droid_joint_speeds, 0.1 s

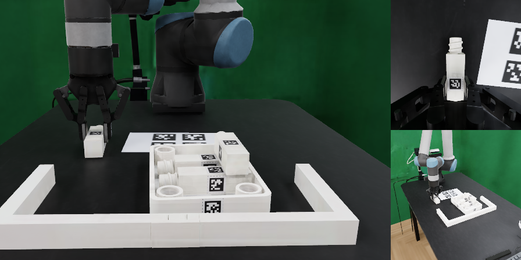R joints -227 -84 140 -146 -90 -229, 344 -175 35, 0 0 -100, -3 100 0, 28. Camera 1030 -74 232, -96 12 -27, 12 99 1

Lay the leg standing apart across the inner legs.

[0.00, -0.18, -0.06, 0.25, 0.00, 0.03, 1.00]
